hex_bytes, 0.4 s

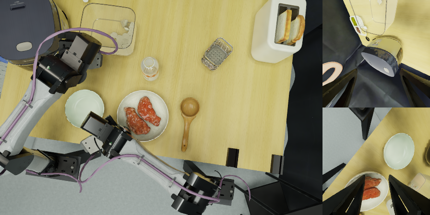R -191 917 4, -33 94 10, -52 -26 81, 50. L -293 777 262, -39 70 60, -21 57 -80, 89. Camera 1052, 0 100 10, 100 0 0

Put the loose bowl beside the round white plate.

done
